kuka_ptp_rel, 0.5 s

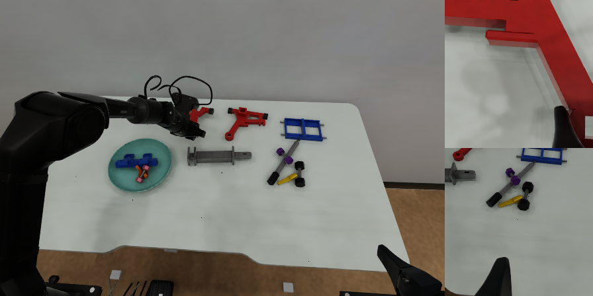R joints 3 -1 -25 2 67 -2, 95 -285 305, 78 9 -63, 12 -99 2, 99. L joints -18 136 -88 -13 14 15, 502 119 49, 44 -24 -86, -37 -92 6, 32. Camera 10 -9 658, 58 3 -82, 6 -100 0

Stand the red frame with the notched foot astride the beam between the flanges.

L: PTP_REL {A1 2.21, A2 -4.30, A3 -6.62, A4 -4.78, A5 17.88, A6 -14.43}
L: GRIP(0.0)
